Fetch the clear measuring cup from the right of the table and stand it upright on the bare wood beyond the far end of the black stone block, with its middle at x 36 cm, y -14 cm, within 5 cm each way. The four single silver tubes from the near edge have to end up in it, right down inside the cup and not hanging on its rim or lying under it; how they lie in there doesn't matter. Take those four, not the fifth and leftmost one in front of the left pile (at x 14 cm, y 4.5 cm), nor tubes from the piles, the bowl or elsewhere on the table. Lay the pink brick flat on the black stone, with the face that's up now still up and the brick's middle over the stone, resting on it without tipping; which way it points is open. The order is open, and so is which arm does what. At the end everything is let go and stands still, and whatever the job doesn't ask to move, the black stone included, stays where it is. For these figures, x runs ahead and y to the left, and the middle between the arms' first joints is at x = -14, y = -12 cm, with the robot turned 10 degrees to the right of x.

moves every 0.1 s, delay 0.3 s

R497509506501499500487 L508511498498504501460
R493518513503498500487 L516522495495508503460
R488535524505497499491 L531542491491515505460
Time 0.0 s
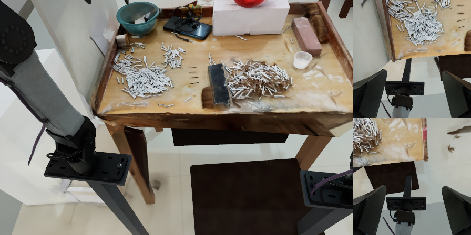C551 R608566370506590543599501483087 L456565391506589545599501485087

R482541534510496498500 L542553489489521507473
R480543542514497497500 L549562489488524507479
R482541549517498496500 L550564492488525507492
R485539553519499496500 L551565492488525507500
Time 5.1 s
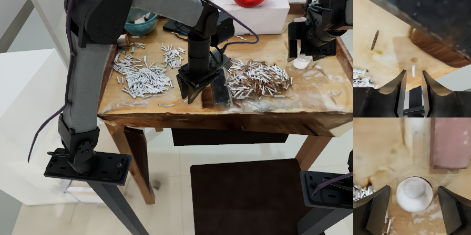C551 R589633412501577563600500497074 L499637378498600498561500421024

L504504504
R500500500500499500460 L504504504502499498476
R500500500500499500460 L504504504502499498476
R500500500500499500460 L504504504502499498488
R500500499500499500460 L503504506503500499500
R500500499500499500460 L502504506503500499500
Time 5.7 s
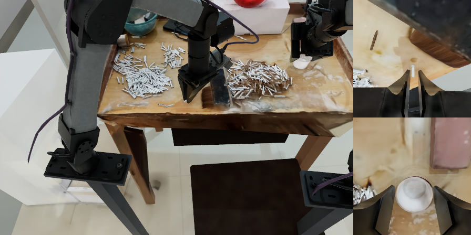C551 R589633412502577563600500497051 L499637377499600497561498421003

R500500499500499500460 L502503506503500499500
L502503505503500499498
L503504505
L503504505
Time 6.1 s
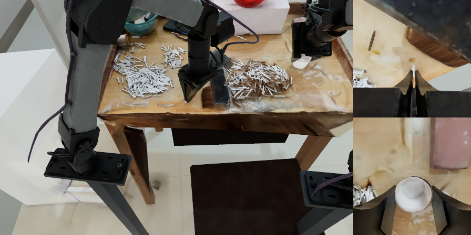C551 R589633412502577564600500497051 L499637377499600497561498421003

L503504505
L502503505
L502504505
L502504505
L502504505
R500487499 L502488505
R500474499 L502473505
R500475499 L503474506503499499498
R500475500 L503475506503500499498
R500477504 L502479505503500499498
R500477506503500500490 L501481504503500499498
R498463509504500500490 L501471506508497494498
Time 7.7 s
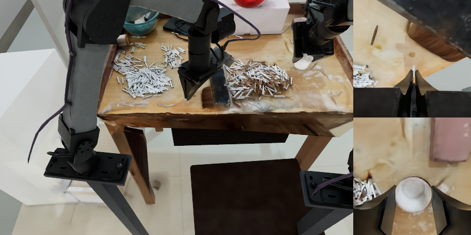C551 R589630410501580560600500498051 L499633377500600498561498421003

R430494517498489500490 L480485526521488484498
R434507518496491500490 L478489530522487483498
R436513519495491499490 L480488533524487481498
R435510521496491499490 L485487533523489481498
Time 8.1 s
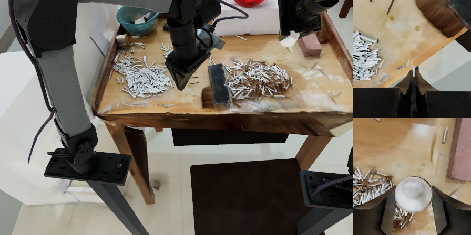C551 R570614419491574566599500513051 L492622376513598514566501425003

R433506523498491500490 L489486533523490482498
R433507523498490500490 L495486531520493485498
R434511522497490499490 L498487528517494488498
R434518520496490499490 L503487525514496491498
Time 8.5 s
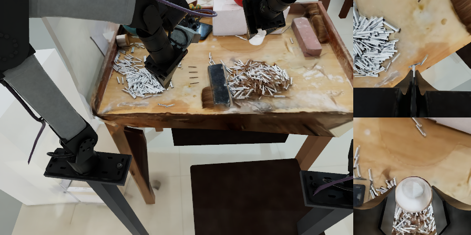C551 R550616425483576563597500526051 L483622379522593528574503432003

R434524518496489499490 L505488521511497493498
R442530513496489498490 L505489518510498495498
R449532510496490498490 L504490516509498496498
R464529506496492498490 L503490515508498496498
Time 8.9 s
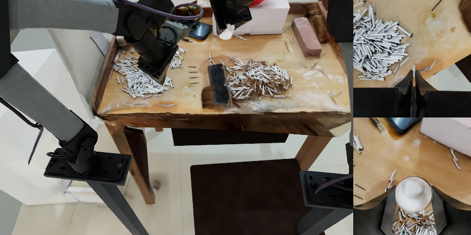C551 R524617434474575561592500540051 L481621383528588538577503436003

R473524504496493498490 L502490515508498496498
R484518500496496499490 L502491513507499497498
R491514498496497499490 L502493510506499498498
R494517496496498499490 L502497506503499499498
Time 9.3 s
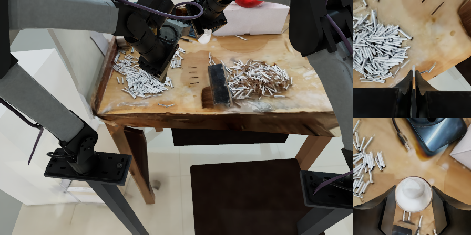C551 R511624438470576558588499548051 L482620384530587540577503437003

R495520496497498500490 L501499503
R494526497497498500490
R494531497497498500490
R493529498
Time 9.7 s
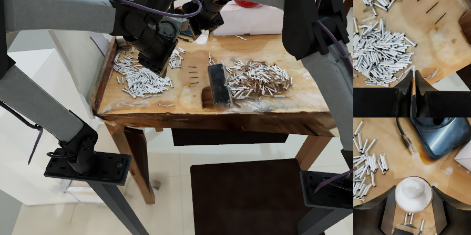C551 R510624439469576557587499549051 L482619387531584545578505438003

R493529500
R493526500
R492523501
R493521501
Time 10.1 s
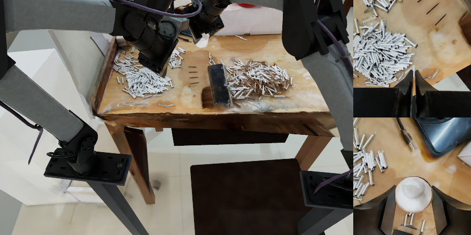C551 R510627438470577556587499549051 L482619387531584545578505438003

R493519501
R493519500
R493519499
R494519499
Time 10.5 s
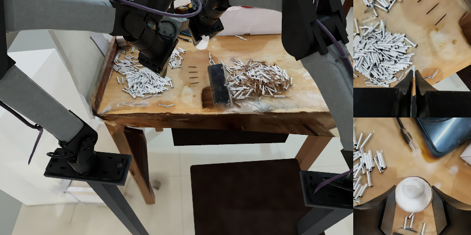C551 R510629438470577556587499549051 L482619387531584545578505438003

R495518498
R496512498
R496503499
R497500499
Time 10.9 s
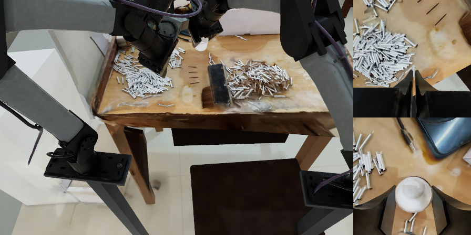C551 R510633438469578555587499550051 L482619387531584545578505438003

hold
hold
hold
R502499501
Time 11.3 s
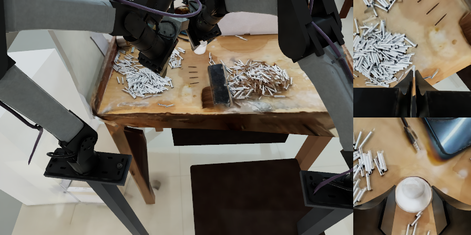C551 R508634437468578554586500551051 L482619387531584545578505438003

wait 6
R501499501500501500518
R501499501500501500518
R501499501500501500516
hold
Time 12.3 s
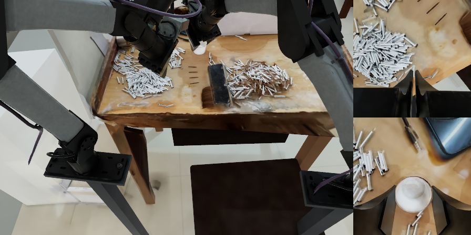C551 R508634437468578554586500551051 L482619387530584545578505438003

hold
hold
hold
R503491496
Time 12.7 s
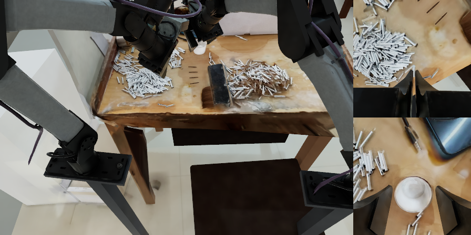C551 R508634437468578554586500551067 L482619387530584545578505438003

R505483492
R512468483
R519452476
R538438472501504501500 L508500514
R554433472502508501500 L516500526
R573444475501513501500 L527500546
R584459478499516501500 L533499558
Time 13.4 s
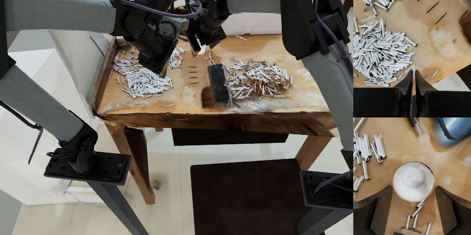C551 R513632431470581551586500550067 L482619387530584544578505438003

R586472479497517500500 L538498566503502498498
R584479479496517500500 L540497567503503497498
R581480483496516500500 L541498566503504497498
R581480486496515500500 L540499564502504498498
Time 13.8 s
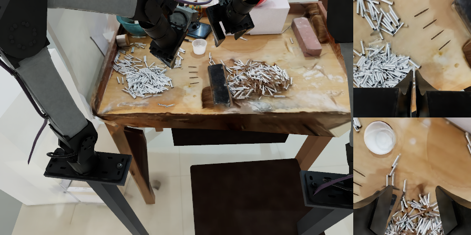C551 R537621425478582553593500537067 L491620404527586544580505441003

R581483495497515500500 L533503554500504500498
R580487499496514500500 L527505544498504501498
R576491507495512499500 L518507529497504502498
R572493516495511499500 L512508519496504502498
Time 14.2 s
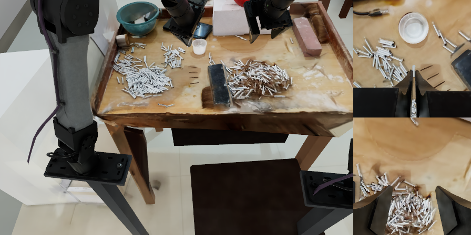C551 R561620424489584552598501520067 L503619425530583548581505441003

R564501523494510499500 L504508506496504502498
R558512518491509500500 L500508499496504502498
R541517513491505500500 L498508496497504502498
R527516511493502501500 L499507497498503501498
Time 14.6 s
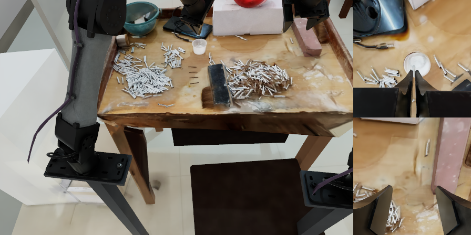C551 R591617433500585553600500499067 L510619438530582548580506441003

R511512507494499501500 L501506499498503500498
R503509506496498501500 L501506499498503500498
R498504500496497501500 L501506499499503500498
R497501495497497501500 L500505499
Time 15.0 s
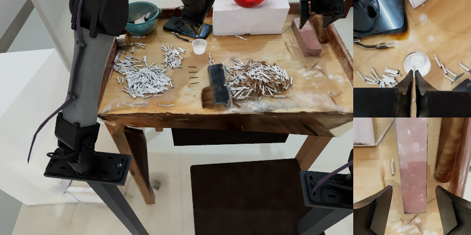C551 R603623440505587549600499492067 L510619437529583547580506440003

R497499493497497501500 L500502499
R497498493498497501500 L500502499
R497498493497497501500 L500502500
R497498493498497501500 L499502500
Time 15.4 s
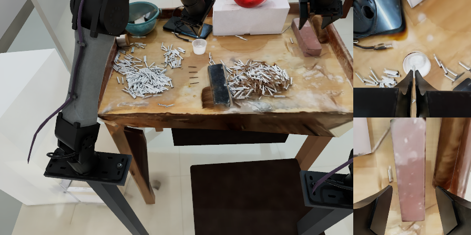C551 R603625442504588547600499492067 L510620437531584545578505438003

R497498494 L499502500
R498497497 L499502500
R499497497 L500502500
R499497498 L500502499
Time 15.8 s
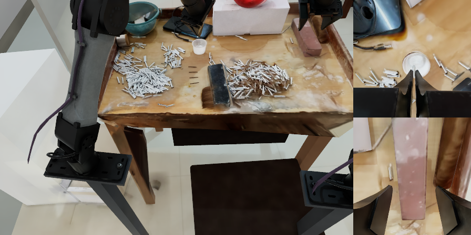C551 R603625441503589546600500494067 L510620437531584545578505438003

R499496499
R500497499
R501496499 L501498502
R500496499 L502497502
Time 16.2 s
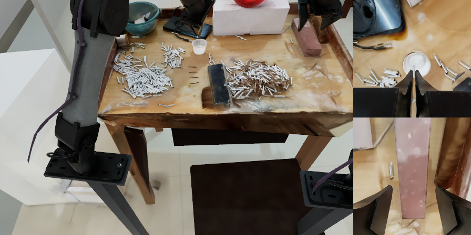C551 R603625441502589545600500495067 L510621437530584545578505438003

R500495500 L502497502
R500495501 L501498502
R501494502 L501498501
R500494502 L501498501
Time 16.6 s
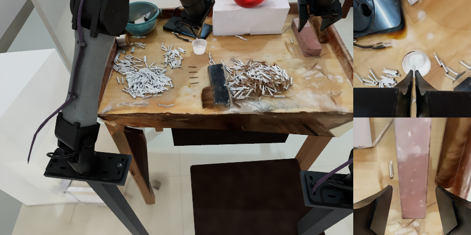C551 R602626440502590544600500495067 L510621437530584544578505438003

R500494502
R500494502
R501495501
R500496501
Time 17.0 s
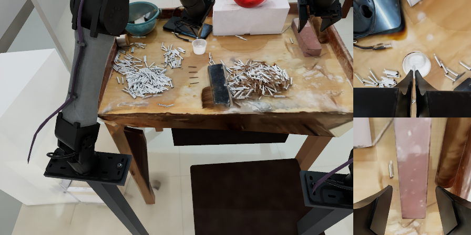C551 R602626440502590544600500495067 L510621437531584545578505438003

R500498501
hold
hold
hold
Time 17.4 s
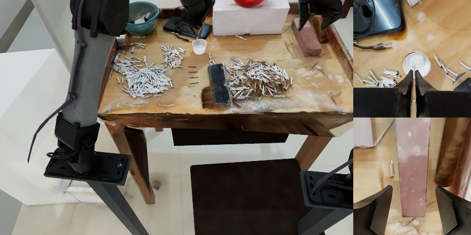C551 R603624440502589546600500495067 L510621437531584545578505438003

L501502500
L502505500
L502511500
L502516499
L501521497
L501521497
L501519497
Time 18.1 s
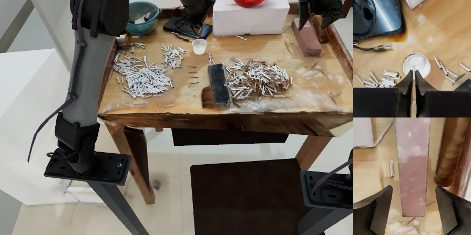C551 R603624440502589546600500495067 L510621438531583546578505438003

L501516498
L500514497
L500513497
L500512496
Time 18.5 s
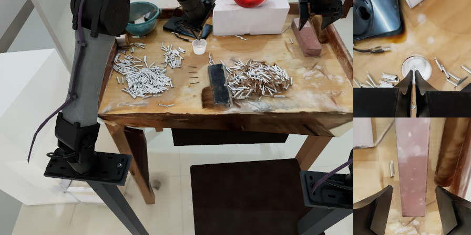C551 R603624440502589546600500495067 L510624438532583546578505438003

L499513496498500502498
L499513496498500502498
L498512496498500502498
L499507497
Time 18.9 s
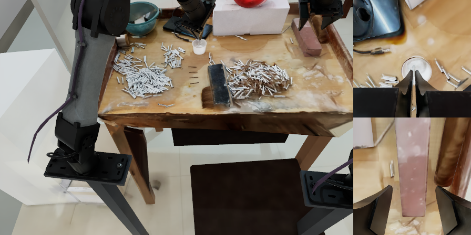C551 R603624440502589546600500495067 L511624438532583547578505438003

hold
hold
L501498500
L501498500
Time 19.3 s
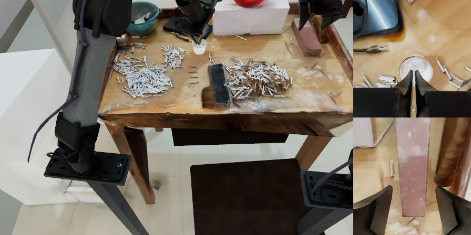C551 R603624440502589546600500495067 L510628437531584545578505438003

L501498500
L501498500
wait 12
L500498501500500500514
L500498501500500500514
L500499501500500500512
hold
hold
hold
